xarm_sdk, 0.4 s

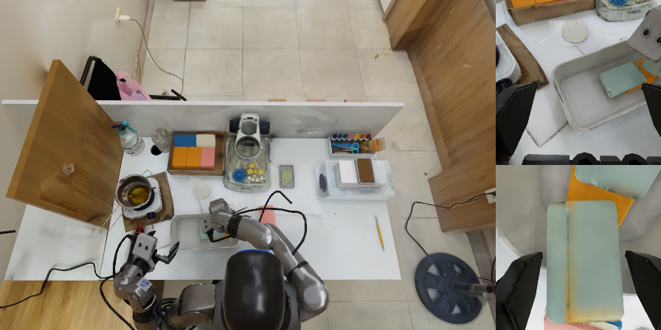R 213 68 64, -21 -23 -95, 92 27 -26, 64. L 158 271 185, 72 -34 -60, -37 -92 8, 82. Camera 67 27 1037, 37 -1 -93, 1 -100 1
right.set_servo_cartesian([212.7, 67.7, 64.4, -164.5, 8.8, 108.9])
right.set_gripper_position(666)
left.set_servo_cartesian([157.9, 271.5, 184.5, 172.4, -52.8, -15.9])
left.set_gripper_position(849)

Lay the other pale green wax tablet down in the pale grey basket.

right.set_servo_cartesian([212.2, 70.5, 73.6, -164.7, 8.0, 108.8])
right.set_gripper_position(459)
left.set_servo_cartesian([157.8, 271.7, 184.6, 172.5, -52.7, -15.9])
left.set_gripper_position(850)
